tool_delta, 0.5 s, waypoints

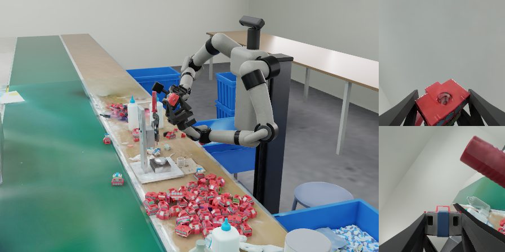R -82 494 1713, -15 -29 -94, -51 84 -18, 37. L -66 497 1681, -33 -94 -12, 82 -35 45, 55. Camera 853, 0 34 94, 100 0 0

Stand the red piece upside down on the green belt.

R499500500500500500463 L500500501500501500516
